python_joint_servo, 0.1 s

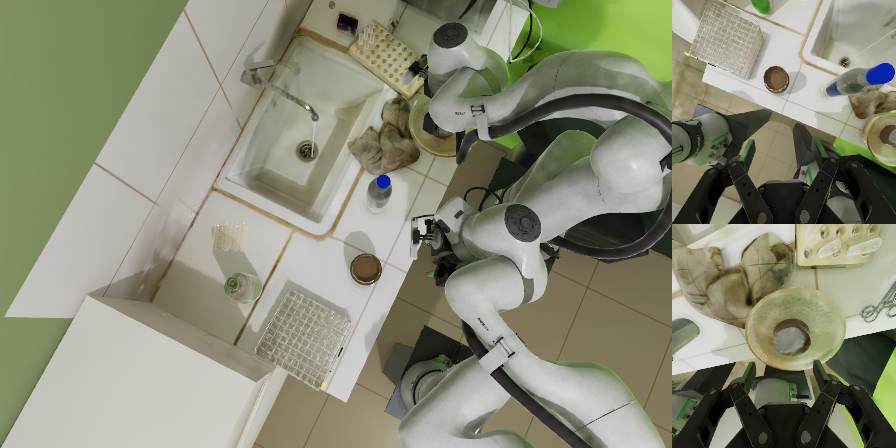R joints -8 -19 -18 -164 -9 133 -2, 260 -373 121, -21 8 -97, -25 -97 -3, 91. L joints -23 -53 -47 -159 -20 116 -70, 164 -22 251, 25 17 -95, 42 -91 -5, 91. Camera 283 209 1526, 8 -15 -99, -90 -45 0
right.servo_j([-0.145, -0.327, -0.318, -2.863, -0.150, 2.313, -0.032])
right.gripper.move(0.091)
left.servo_j([-0.408, -0.931, -0.813, -2.781, -0.347, 2.016, -1.213])
left.gripper.move(0.091)

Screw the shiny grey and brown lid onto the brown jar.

right.servo_j([-0.148, -0.195, -0.326, -2.847, -0.177, 2.411, -0.056])
right.gripper.move(0.090)
left.servo_j([-0.655, -1.249, -1.226, -2.908, -0.320, 1.960, -1.541])
